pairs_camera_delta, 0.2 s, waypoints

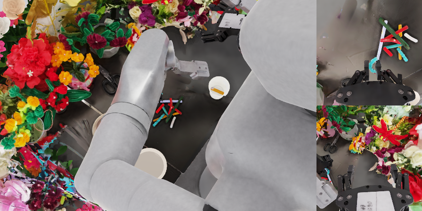R 121 -205 1123, -73 -22 65, 46 -86 23, 70. L -7 -37 1259, 1 28 96, 16 95 -27, 12. Camera 1249, 0 -28 -96

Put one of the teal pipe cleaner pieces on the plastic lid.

L: position x=-4 y=+36 z=-5 rotation rx=-0.3 ry=+0.0 rz=+0.0 grip=-12
